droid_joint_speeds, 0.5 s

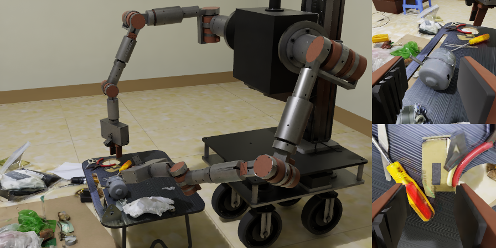R joints -4 80 93 60 0 27 -21, 632 -315 77, -1 0 -100, 40 -92 0, 36. L joints -115 -72 155 -68 38 -8 -69, 656 23 146, 35 -86 -37, -93 -38 0, 39. Torso joints 136. Base. Camera 995 1442 859, -34 -87 -34, -93 37 0

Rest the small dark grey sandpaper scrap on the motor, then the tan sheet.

[0.20, -0.01, -0.03, 0.15, -0.02, 0.03, 0.02, 0.38, 0.00, 0.00, 0.00, 0.00, 0.00, 0.00, 0.00, 0.44, 0.000, 0.000, 0.000, 0.000]
